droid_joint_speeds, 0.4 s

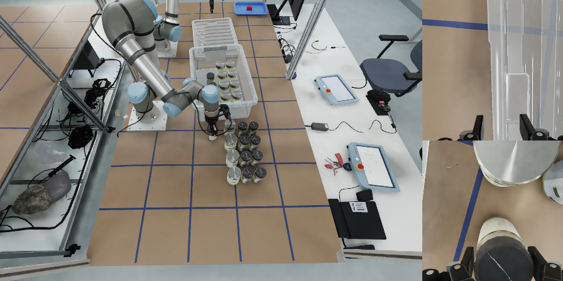R joints 51 -85 126 -131 -89 -55, 423 -541 87, 0 0 -100, 28 -96 0, 62. L joints -33 -113 -100 -58 90 51, 432 801 97, 0 -1 -100, 9 -100 1, 44. Camera 427 -1133 997, -1 50 -87, 100 -1 -2

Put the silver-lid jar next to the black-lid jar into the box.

[0.04, -0.09, -0.16, 0.26, 0.00, -0.06, 0.16, 0.00, 0.00, 0.00, 0.00, 0.00, 0.00, 0.50]
